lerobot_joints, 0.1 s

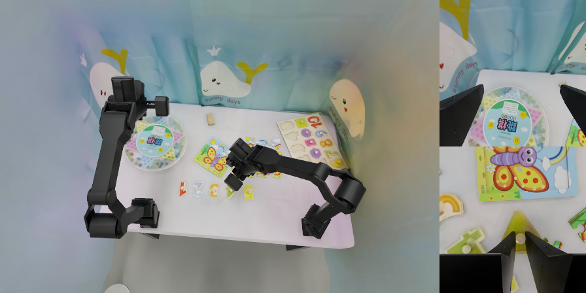R joints 54 94 55 -31 -1 -1, 204 -27 48, 19 28 -94, 82 -58 0, 8. L joints 1 69 75 -44 -1 0, 351 316 299, 78 3 -62, 2 -100 -1, 86. Camera -149 42 953, 46 1 -89, 5 -100 1
{"right_j1.pos": 53.9, "right_j2.pos": 94.1, "right_j3.pos": 55.3, "right_j4.pos": -31.2, "right_j5.pos": -0.6, "right_j6.pos": -0.8, "right_grip.pos": 10, "left_j1.pos": 1.1, "left_j2.pos": 68.9, "left_j3.pos": 74.6, "left_j4.pos": -44.0, "left_j5.pos": -0.7, "left_j6.pos": 0.0, "left_grip.pos": 100}

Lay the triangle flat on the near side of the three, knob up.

{"right_j1.pos": 65.9, "right_j2.pos": 96.9, "right_j3.pos": 58.0, "right_j4.pos": -31.3, "right_j5.pos": -0.6, "right_j6.pos": -0.9, "right_grip.pos": 0, "left_j1.pos": 1.1, "left_j2.pos": 68.9, "left_j3.pos": 74.6, "left_j4.pos": -44.0, "left_j5.pos": -0.7, "left_j6.pos": 0.0, "left_grip.pos": 100}
